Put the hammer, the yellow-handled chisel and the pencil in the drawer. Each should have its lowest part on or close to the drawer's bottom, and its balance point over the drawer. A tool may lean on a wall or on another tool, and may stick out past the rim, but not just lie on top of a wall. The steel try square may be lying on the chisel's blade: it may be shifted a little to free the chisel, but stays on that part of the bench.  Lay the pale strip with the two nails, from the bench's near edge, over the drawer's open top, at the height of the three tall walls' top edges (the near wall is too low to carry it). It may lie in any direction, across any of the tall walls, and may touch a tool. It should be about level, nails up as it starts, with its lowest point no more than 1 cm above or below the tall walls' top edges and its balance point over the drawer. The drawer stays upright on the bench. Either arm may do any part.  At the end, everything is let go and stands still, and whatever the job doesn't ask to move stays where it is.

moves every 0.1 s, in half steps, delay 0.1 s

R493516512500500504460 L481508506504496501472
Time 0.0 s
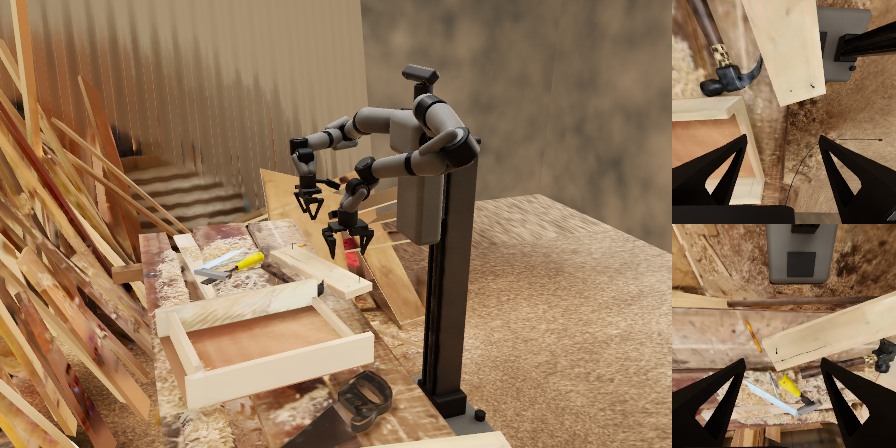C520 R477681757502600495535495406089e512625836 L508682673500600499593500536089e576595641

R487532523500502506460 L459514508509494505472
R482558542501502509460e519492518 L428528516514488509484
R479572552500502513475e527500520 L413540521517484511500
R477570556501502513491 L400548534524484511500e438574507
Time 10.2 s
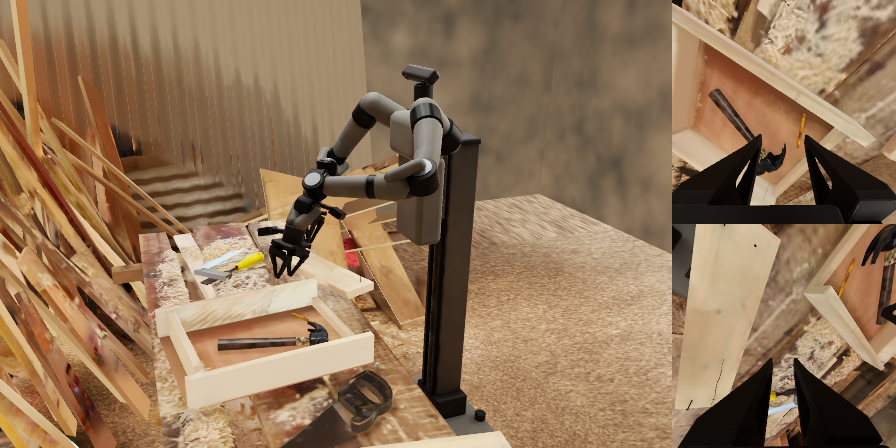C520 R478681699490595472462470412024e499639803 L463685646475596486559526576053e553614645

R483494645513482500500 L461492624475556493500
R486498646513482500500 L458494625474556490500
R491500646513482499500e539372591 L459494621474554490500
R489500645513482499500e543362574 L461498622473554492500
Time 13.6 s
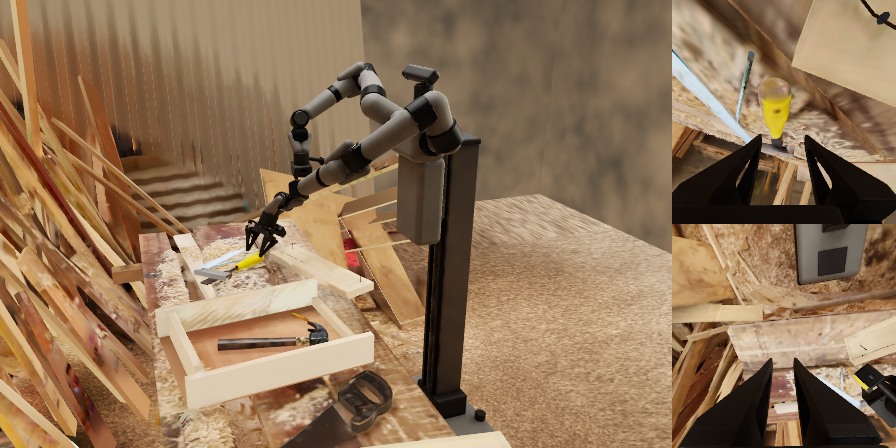C520 R468675812500600499521500402024e526574837 L432705731461587469582517445053e515617702

L483526505
L485524505
L487524506
L492514510
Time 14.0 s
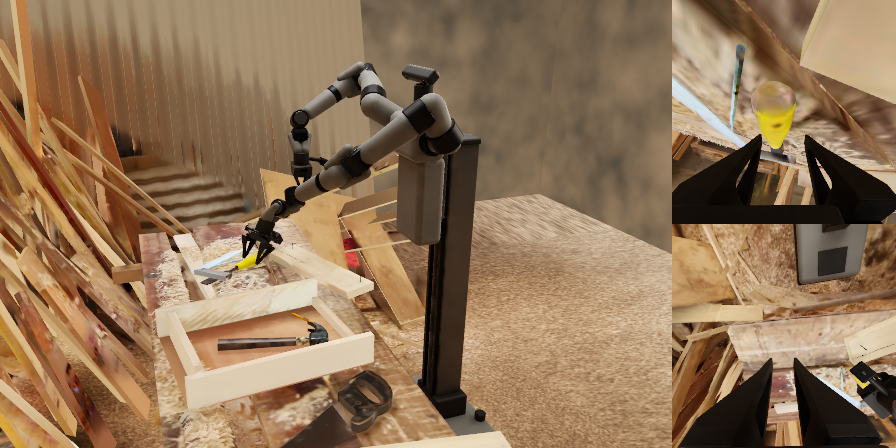C520 R468675812500600499521500402024e526574837 L429711729461587469582518445053e515620706

L495504513
L495496513
L495494513
L497496509
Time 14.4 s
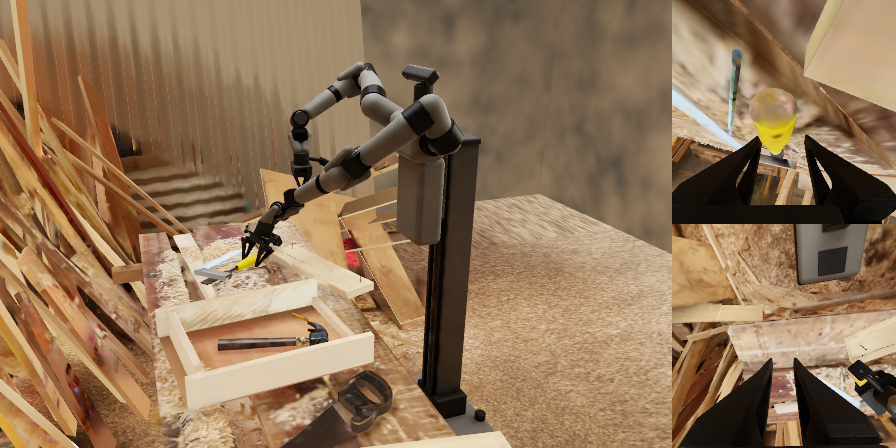C520 R468675812500600499521500402024e526574837 L429712729461587469582518445053e515621707

L495496507
L496496505
L498498506
L499498504
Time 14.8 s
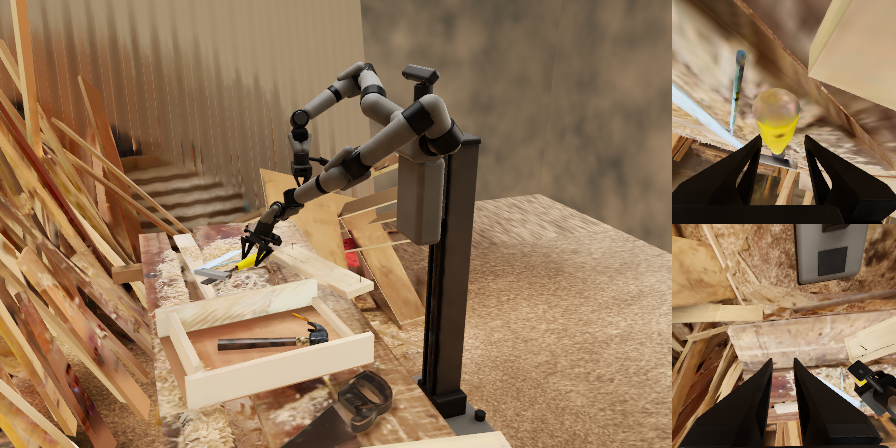C520 R468675812500600499521500402024e526574837 L429712729460587470581518445053e515621707

L499498504
hold
hold
L500500500500502500460
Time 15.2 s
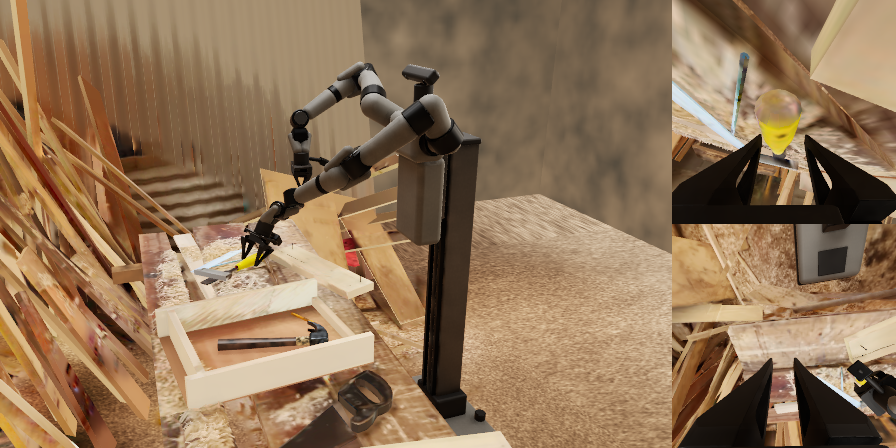C520 R468675812500600499521500402024e526574837 L429712730460587471581519445053e515621707

L500500500500502500460
L500500500500500500460
L500500500500500500468
L500500500500500500468
